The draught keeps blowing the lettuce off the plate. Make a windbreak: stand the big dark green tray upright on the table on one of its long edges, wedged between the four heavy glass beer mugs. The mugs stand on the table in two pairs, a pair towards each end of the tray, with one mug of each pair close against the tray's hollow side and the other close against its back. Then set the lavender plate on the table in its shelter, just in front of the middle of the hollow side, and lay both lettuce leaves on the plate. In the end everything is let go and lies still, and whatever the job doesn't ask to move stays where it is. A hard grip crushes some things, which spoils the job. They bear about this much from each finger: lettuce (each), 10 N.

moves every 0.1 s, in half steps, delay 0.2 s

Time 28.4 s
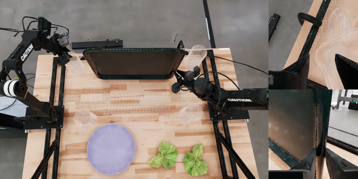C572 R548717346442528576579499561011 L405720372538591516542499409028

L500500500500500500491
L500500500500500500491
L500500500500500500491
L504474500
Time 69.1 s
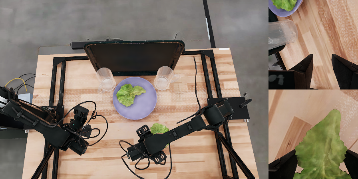C572 R514734255503600502447500585057 L434718284522580555465559427025

R454488620500480500500
R454486620500480500500
R458494610500482500500
R463500598500482502500
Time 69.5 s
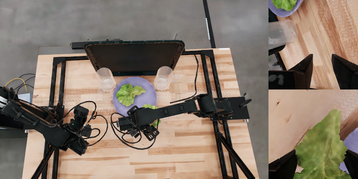C572 R504732279502600501435501576057 L434718284522580555465559427025

R477516565500488500500
R486526535500494500500
R495534512
R498538508
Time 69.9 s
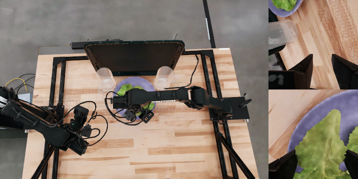C572 R499734296503600500428502569057 L434718284522580555465559427025

R500524504
R500508500
hold
hold
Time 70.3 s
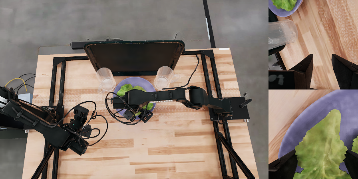C572 R498740297503600500428502569057 L434718284522580555465559427025

hold
R500502500500500500516
R500500500500500500516
R506474500500500500511
R512444501
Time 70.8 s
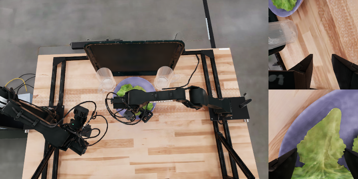C572 R498740297503600500428502569066 L434718284522580555465559427025

R556440501
R596448501
R622464500
R630470499
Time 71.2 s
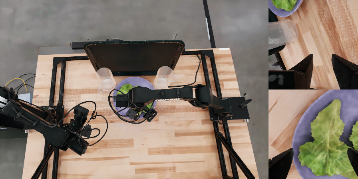C572 R505730297503600500428502569072 L434718284522580555465559427025

R634474501
R634474501
R606478501
R582484500
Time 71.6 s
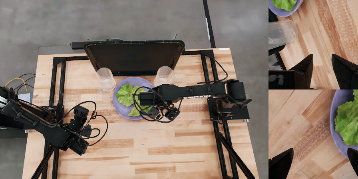C572 R528723296503600500428502569072 L434718284522580555465559427025

R542490500
R514498501
hold
hold
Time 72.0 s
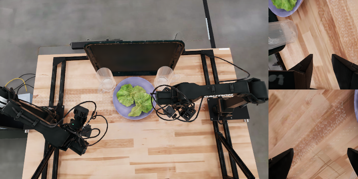C572 R545719296502600500428502569072 L434718284522580555465559427025

hold
hold
hold
hold
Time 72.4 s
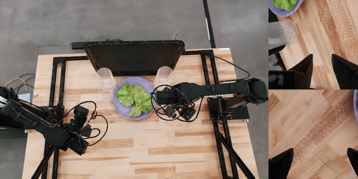C572 R545719296502600500428501569072 L434718284522580555465559427025

hold
hold
hold
hold
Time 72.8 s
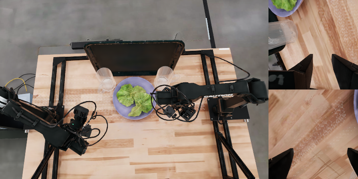C572 R545719296502600500428502569072 L434718284522580555465559427025

hold
hold
hold
hold
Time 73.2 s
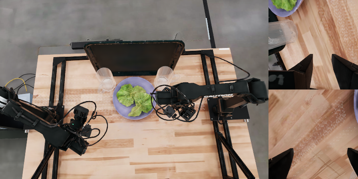C572 R545719296502600500428502569072 L434718284522580555465559427025

done
